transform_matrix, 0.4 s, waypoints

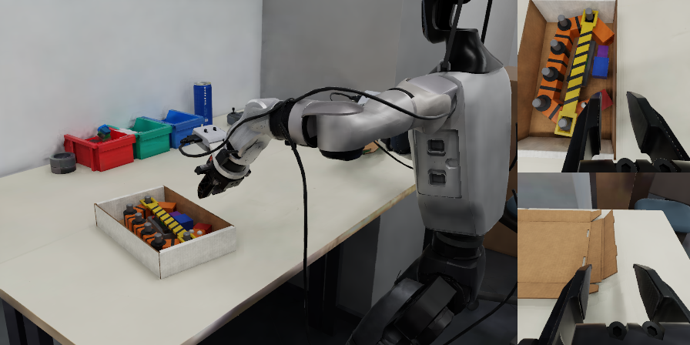R 294 -313 71, 1 -90 -44, -100 -2 2, 46. L 326 304 93, 65 -13 -75, -19 -98 0, 26. Camera -319 966 478, 58 -73 -35, -78 -62 0
right matrix: 0.030 -1.000 0.010 0.294 -0.440 -0.022 -0.898 -0.313 0.897 0.022 -0.441 0.071; gripper: 0.046
left matrix: 0.735 -0.192 0.650 0.326 -0.142 -0.981 -0.129 0.304 0.663 0.003 -0.749 0.093; gripper: 0.026

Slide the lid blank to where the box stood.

right matrix: 0.021 -1.000 -0.015 0.299 -0.588 -0.001 -0.809 -0.356 0.809 0.026 -0.588 0.032; gripper: 0.048
